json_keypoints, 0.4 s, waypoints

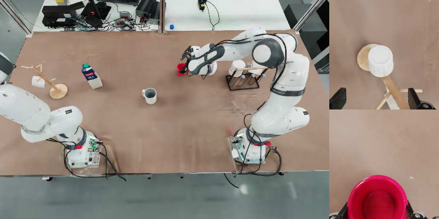R 544 -137 51, 26 42 -87, 85 -53 0, 70. L 335 887 279, 31 -37 -88, 92 -11 37, 85. Camera -280 28 1127, 41 -2 -91, -2 -100 1
{"right": {"points": [513.3, -187.3, 155.6, 505.8, -113.0, 51.4, 582.4, -160.4, 51.0]}, "left": {"points": [298.1, 931.8, 383.7, 383.4, 881.5, 298.0, 286.5, 892.5, 259.3]}}

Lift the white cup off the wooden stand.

{"right": {"points": [513.6, -200.9, 160.7, 502.5, -123.5, 55.5, 592.1, -178.9, 58.0]}, "left": {"points": [320.7, 921.5, 311.7, 406.6, 873.6, 225.1, 309.0, 883.6, 186.8]}}
